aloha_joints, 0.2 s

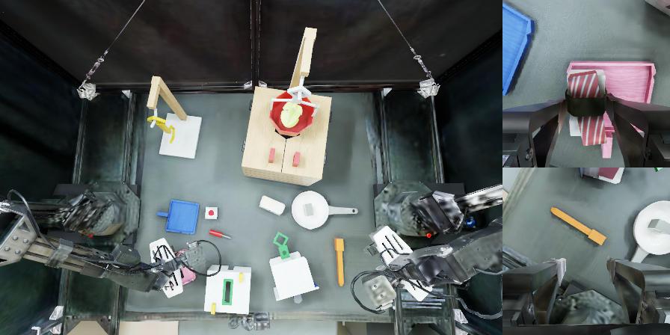R joints 29 -38 41 1 72 -1, -110 -285 205, -13 20 -97, 85 53 -1, 42. L joints -32 -1 45 0 46 -55, -143 248 40, 1 0 -100, -92 -38 -1, 36. Camera -1 1 881, 17 2 -98, 0 -100 -2
[-0.558, -0.013, 0.782, 0.004, 0.804, -0.967, 0.59, 0.513, -0.670, 0.720, 0.015, 1.250, -0.024, 0.68]

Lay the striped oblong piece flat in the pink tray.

[-0.564, 0.014, 0.805, 0.004, 0.784, -0.963, 0.53, 0.521, -0.663, 0.701, 0.013, 1.245, -0.019, 0.68]
